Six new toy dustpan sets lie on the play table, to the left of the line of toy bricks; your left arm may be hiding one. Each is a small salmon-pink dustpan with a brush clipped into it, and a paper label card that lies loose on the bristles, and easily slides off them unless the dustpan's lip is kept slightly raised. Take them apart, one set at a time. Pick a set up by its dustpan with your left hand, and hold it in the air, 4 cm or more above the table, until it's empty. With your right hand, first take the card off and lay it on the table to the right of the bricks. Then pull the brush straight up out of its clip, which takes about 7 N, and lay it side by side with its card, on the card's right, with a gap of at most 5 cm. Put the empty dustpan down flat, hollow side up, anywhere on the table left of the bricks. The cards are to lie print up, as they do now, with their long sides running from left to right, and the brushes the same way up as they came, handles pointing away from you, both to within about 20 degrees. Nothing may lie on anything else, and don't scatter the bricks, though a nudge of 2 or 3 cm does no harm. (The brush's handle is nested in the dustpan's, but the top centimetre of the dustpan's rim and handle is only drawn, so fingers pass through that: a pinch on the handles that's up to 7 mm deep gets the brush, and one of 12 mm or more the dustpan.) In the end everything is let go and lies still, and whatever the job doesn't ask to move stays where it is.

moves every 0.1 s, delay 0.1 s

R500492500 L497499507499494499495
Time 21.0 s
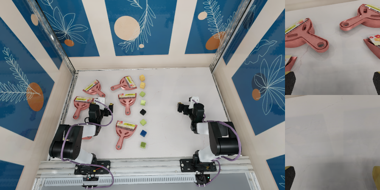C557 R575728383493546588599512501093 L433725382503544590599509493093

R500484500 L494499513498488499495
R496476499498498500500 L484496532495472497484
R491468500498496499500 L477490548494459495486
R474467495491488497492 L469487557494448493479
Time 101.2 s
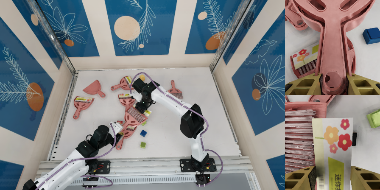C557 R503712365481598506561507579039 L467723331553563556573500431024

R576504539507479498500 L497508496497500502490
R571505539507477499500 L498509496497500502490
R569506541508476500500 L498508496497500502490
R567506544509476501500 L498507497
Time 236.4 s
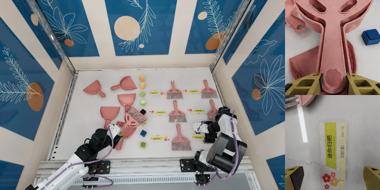C557 R592729330481598503505498600071 L466725330557557559573499431024

R440462497496489508494
R427473498496488510494
R419480503497488511492
R418482507498490511495
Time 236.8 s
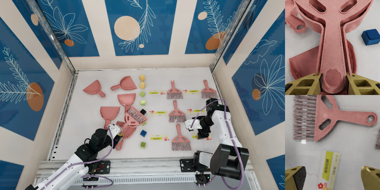C557 R570718330473596495482500598064 L466725330557557559573499431024

R417483513499491511493
R416486516498491511495
R414488521499491512494
R411487525501491513500
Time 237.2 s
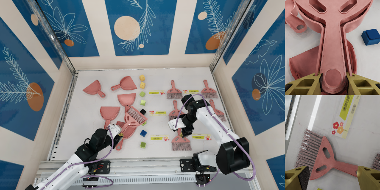C557 R548714330468593484465504594056 L466725330557557559573499431024

R408486527501490514493
R406486526501488515495
R405487524500487515493
R404487520499486515500
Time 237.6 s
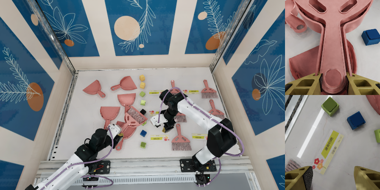C557 R519711335463589473448504585047 L466725330557557559573499431024

R404487518498485515494
R406488514497485514500
R417492507495486512495
R427496499493486509500
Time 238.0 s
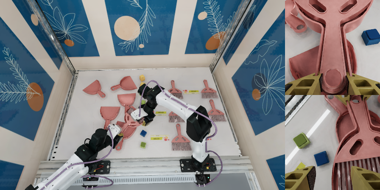C557 R490709342457583465435498576040 L466725330557557559573499431024

R446504490494489506500
R459510484495491504500
R474519480496494502500
R478524484498497502500
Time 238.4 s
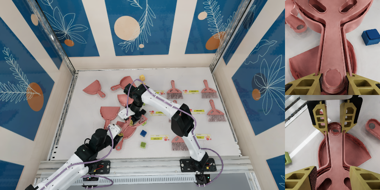C557 R477710340458580458429499570039 L466725330557557559573499431024

R483524492499499503500
R486525500500500504500
R485515505501500505500
R484510505502501505500
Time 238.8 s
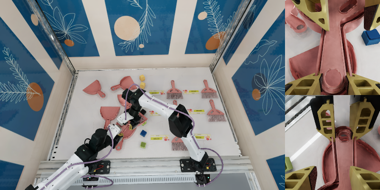C557 R476716336461580455427502568039 L466725330557557559573499431024

R485508505502500505500
R486508504501500504500
R487508504501501504500
R487508503501501504500
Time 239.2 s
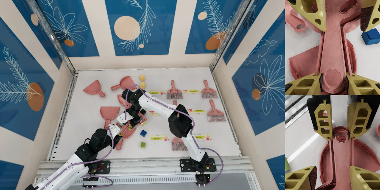C557 R476716337459580455427501568039 L466725330557557559573499431024

R489507503501501503500
R492506501
R494503499
R497501498
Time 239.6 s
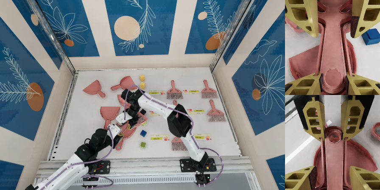C557 R473718338457579456427499569039 L466725330557557559573499431024

R499499499
hold
hold
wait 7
R501499500500500500461
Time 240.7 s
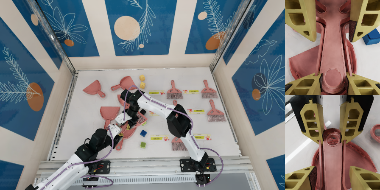C557 R472719337457579456427498569039 L466725330557557559573499431024

R501499500500500500461
R501499500500500500482
R501499500500500500483
R501499500500499500483
R500492498
R499485497
R498476496
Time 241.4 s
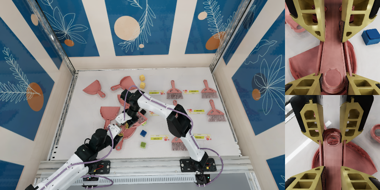C557 R472718338457579456427498569017 L467725330557557559573499431024

R497470495
R503469501499502502490 L498504497
R509468508498504503490 L497508496497500503490
R517470517498506503490 L496511495496500504490
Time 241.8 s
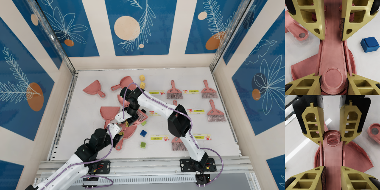C557 R473714338458580457428499569017 L468722331559552561572499431024

R525467525499508503490 L495511495496500504490
R528471528501508502490 L495512495495499504490
R530476532504509499490 L494513495495499504490
R522478522506505500490 L498503500
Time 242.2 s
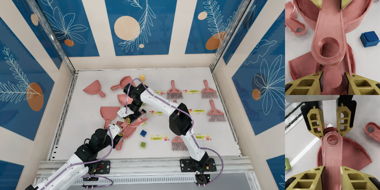C557 R477711343454577455433503574017 L467725330558557559572499431024

R510478506507501501490 L501496503
R503478496506498502490 L503494504503500498490
R503478496506498502490 L503494504503500497490
R503478497506498502490 L503494504503500497490
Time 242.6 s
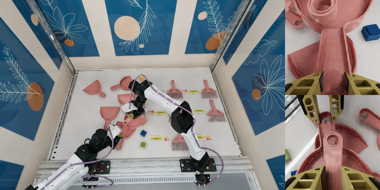C557 R481710348453577457436504577017 L466726329556559558572499431024

R503478497506498502490 L503494504503500497490
R503480498506498502490 L503495503503500498490
R501486499505498502490 L502496502
R501495500 L501498501
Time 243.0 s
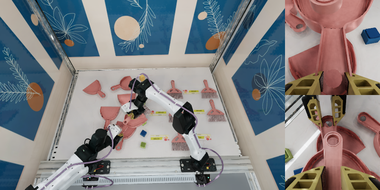C557 R481705347452578460435499576017 L466725330557557559572499431024

R500503501
R500506501
R500505501
R500505500
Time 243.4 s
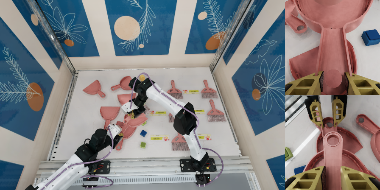C557 R482704347452579461435497576017 L466725330557556560573499431024

R499505500
R499505500
R499504500
R499504500
R499504500
R506503507499503499490 L493500503499499500490
R512501513499506500490 L485499507499497500490
R531500528498514500490 L466499515498494501490
R548498542499521500490 L453499518497493502490
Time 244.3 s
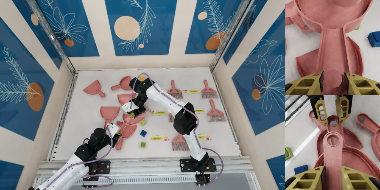C557 R484706348453579461436501577017 L461724334552556565578499438024

R563493553501528503490 L443499520496494502490
R567488556504531505490 L445494519496497501490
R567490551505531506490 L447490521497500500490
R564495549505531506490 L449486524500502499490
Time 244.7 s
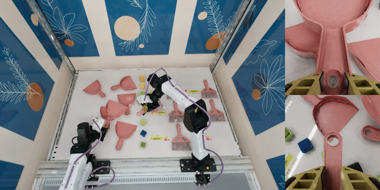C557 R505708361446579472459504591017 L438726342535561571590498457024

R564500549505531506490 L448483528502502499490
R564501550505531506490 L445480533505500500490
R565499550506531506490 L441478537506498501490
R566498549506532506490 L438478539507496502490
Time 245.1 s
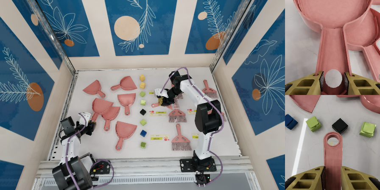C557 R529711374440579491490504599017 L418727350528567569595494468024

R569498542506533506490 L437482538505494501490
R571498537506534506490 L437486536504493501490
R574498525507537506490 L446495530503494500490
R575497517508538505490 L453502524502494500490
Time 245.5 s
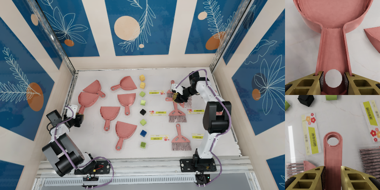C557 R553716384439578512524505597017 L396724361518566573598497480024

R575497503509539505490 L469514514500497499490
R574496495510540504490 L480522507499498499490
R571497482510539503490 L488528499497500500490
R569497475511538501490 L491533494495500500490
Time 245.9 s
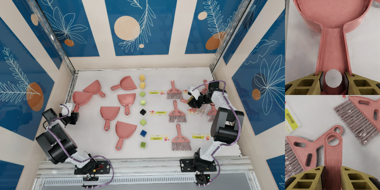C557 R580721377448577538565506576017 L387730366514567573599497485024

R566497467511537500490 L495531491494501500490
R564498462510536499490 L498529489494501499490
R563499457510535498490 L500519491496502499490
R563500455509533498490 L501513493497502499490
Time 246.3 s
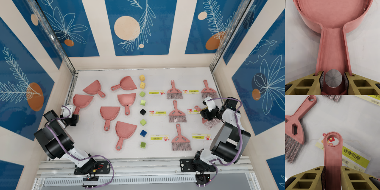C557 R597723363464575555587505550018 L385736365512570570599498485024

R561502454509532498490 L502510494498502498490
R559504455509530497490 L503510494498502497490
R548510462508524496490 L503510494498502497490
R540514469508518495490 L504510493498502496490
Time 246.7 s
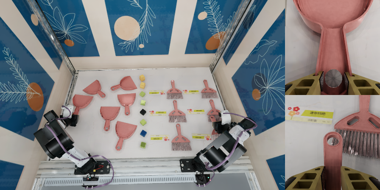C557 R616727344487574566599506513018 L385737365511571570599500485024

R527520485508509494490 L504508494498501496490
R519525495507504494490 L505504496499501496490
R512524503506500494490 L506502498499502497490
R511518506506499493490 L506501498499502497490
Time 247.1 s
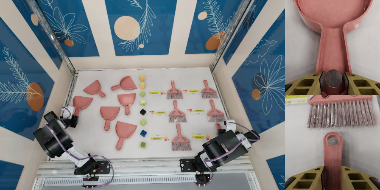C557 R622735336495574568600507499018 L384739363511572569599499485024

R513506507507499492490 L505501498499501497490
R512501506506500493490 L504501499
R508500503504500495490 L502500500
R507500502503500496490
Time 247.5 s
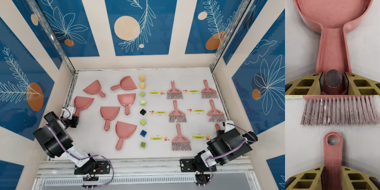C557 R623738338497572570600504501018 L386739363513572568599497484024

R506500502503500497490
R506500502503501497490
R505500501503501497490
R504499501502501498490
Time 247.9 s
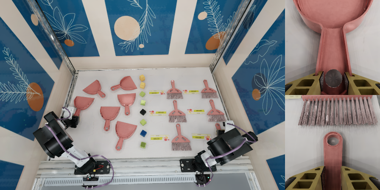C557 R624738338498571571600502501018 L386739363514572568599497483024

R503499501
R501499501
hold
hold
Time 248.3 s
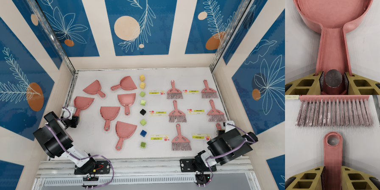C557 R625738338500570571600500500018 L386739363514572568599497483024

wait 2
R499500500500500501521 L499500500500500500528
R499500500500500501521 L499500500500500500528
R499500500500500501518 L499500500500500500523
hold
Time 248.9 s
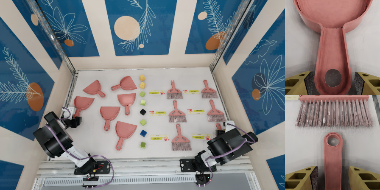C557 R625738338500570572600500501037 L386739363514572568599496484050

L499499501
L498498501
R499492500 L498490501
R499483500 L499482501
R500464500 L498463501
R502444501 L498445501
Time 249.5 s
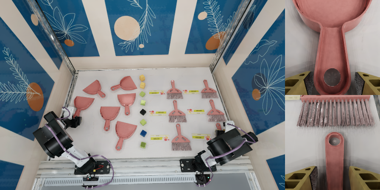C557 R624736338498570571600502501037 L386738362516573567598494484050

R502437501501500499540 L498437501503500502532
R497443498500500501540 L500441499502500502532
R490462495498500505537 L504460495499500499528
R489475494497500506516 L506475493498500498512
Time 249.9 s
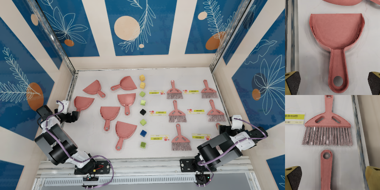C557 R627720339503568573600496501080 L384721365513571570599498483084

R490485495498500504508 L505485493498500499506
R493488497 L504489495
R496489498 L501488497
R498489499 L499486499503500503500
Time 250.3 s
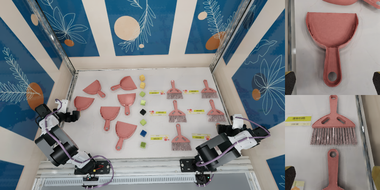C557 R625717338499570572600501500092 L386720363516573566598493484093

R499489499 L498486500503500503500
R500489499 L498485501503500504500
R501490500 L498487501503500503500
R501493500 L498492501502500502500
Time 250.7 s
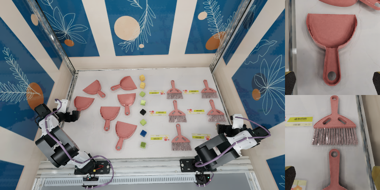C557 R625715338500569572600500500092 L386717363515572568599495484093

R500498499 L499498500
hold
hold
hold
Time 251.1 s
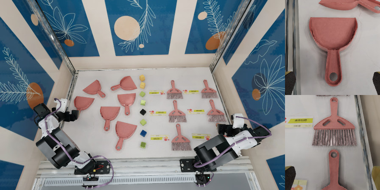C557 R625715338500569572600500500092 L385716363514572568599496484093

hold
hold
hold
hold
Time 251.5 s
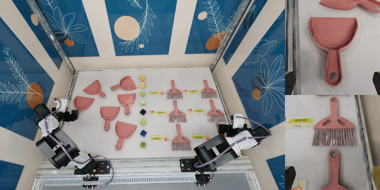C557 R625715338500569572600501500092 L385716363514572568599496484093

hold
hold
hold
hold
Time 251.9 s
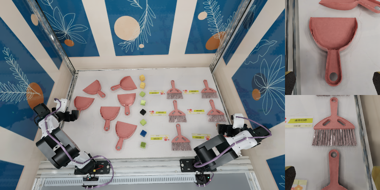C557 R625715338500569572600500500092 L385716363514572568599496484093

hold
hold
hold
hold
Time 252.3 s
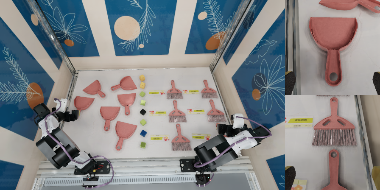C557 R625715338500569572600500500092 L385716363514572568599496484093

done
